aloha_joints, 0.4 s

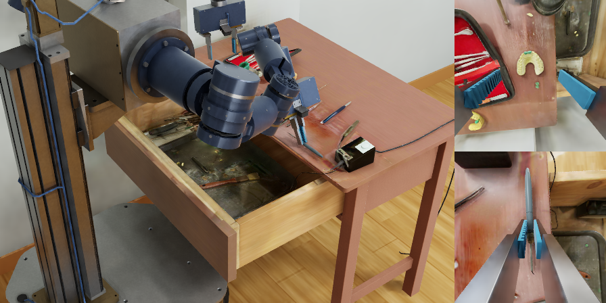R joints 159 -112 11 39 50 -110 -25, 510 -215 24, -2 -45 -89, -99 12 -4, 9. L joints -146 -93 137 -66 -45 103 54, 583 218 94, -4 -13 -99, -98 21 1, 81. Torso joints 491. Base. Camera -700 -1293 1185, 52 61 -60, 76 -65 0
[-2.541, -1.627, 2.394, -1.149, -0.782, 1.804, 0.942, 0.88, 2.777, -1.952, 0.198, 0.680, 0.872, -1.920, -0.435, 0.10, 0.491, 0.000, 0.000, 0.000]

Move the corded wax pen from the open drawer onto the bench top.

[-2.541, -1.627, 2.394, -1.149, -0.782, 1.804, 0.942, 0.87, 2.759, -1.966, 0.233, 0.661, 0.820, -1.917, -0.450, 0.30, 0.491, 0.000, 0.000, 0.000]
